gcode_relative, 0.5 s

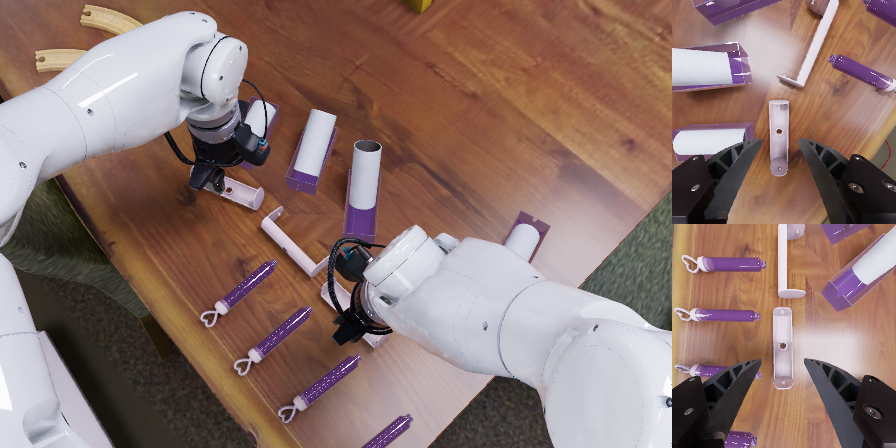R 379 82 79, 10 24 -97, 93 -35 1, 49. L 485 355 81, 0 0 -100, -100 -1 0, 43. Camera 99 -8 1055, 36 17 -92, 43 -90 0

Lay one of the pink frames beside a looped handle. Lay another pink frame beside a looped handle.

T1 G91 G1 X-0.4 Y-0.2 Z-54.1 A0.1 B0.3 C0.1 S42.3
T2 G91 G1 X2.0 Y-0.6 Z-55.0 A0.1 B-0.1 C0.4 S36.8
